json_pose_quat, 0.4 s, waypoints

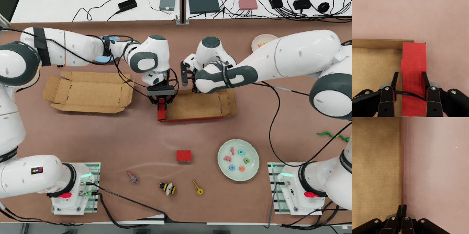R 458 -59 36, -6 12 -99, 100 5 -5, 4. L 349 114 56, -51 2 -86, -6 100 6, 36. Camera -12 26 938, 33 2 -94, -1 -100 -2
{"right": {"position": [0.458, -0.059, 0.036], "rotation": [0.063, -0.688, -0.722, -0.025], "gripper": 0.004}, "left": {"position": [0.349, 0.114, 0.056], "rotation": [0.263, 0.035, -0.964, -0.021], "gripper": 0.036}}

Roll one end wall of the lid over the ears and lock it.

{"right": {"rotation": [0.064, -0.684, -0.727, -0.022], "gripper": 0.000}, "left": {"position": [0.354, 0.129, 0.053], "rotation": [0.261, 0.017, -0.965, 0.037]}}
